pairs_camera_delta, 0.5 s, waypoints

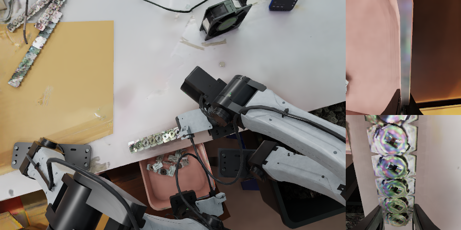R 108 14 686, 0 16 99, -32 -93 15, 30. L 26 247 732, -12 -3 99, 25 97 6, 4. Camera 718, 6 -17 -98

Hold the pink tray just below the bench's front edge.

R: position x=+88 y=-28 z=+11 rotation rx=-0.6 ry=+1.6 rz=+10.1 grip=-30 | L: position x=+6 y=+41 z=-25 rotation rx=+0.5 ry=+0.1 rz=-0.6 grip=-4
